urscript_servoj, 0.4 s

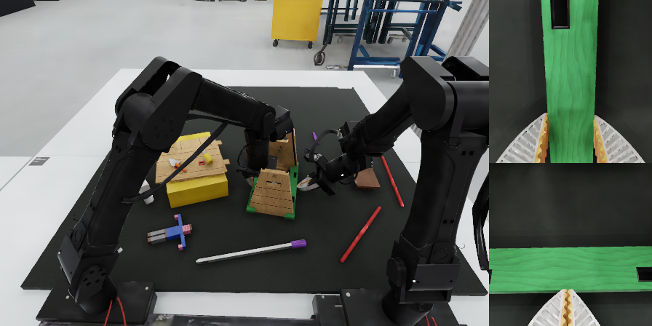R joints 4 111 52 -17 -44 -71, 330 -149 22, 13 70 -70, 98 -18 0, 0. L joints -44 129 96 -50 -5 -34, 335 -20 26, 13 -2 -99, -17 -99 0, 24. Camera -208 -4 563, 76 3 -65, 4 -100 0
servoj([0.0777, 1.9432, 0.9075, -0.2947, -0.7599, -1.2392]) # right
rq_move(255) # right
servoj([-0.7741, 2.2558, 1.6822, -0.8701, -0.0813, -0.5968]) # left
rq_move(188) # left

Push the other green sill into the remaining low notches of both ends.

servoj([0.0846, 1.9487, 0.9149, -0.3071, -0.7608, -1.2337]) # right
servoj([-0.7813, 2.2646, 1.6976, -0.8787, -0.0813, -0.6061]) # left
rq_move(255) # left
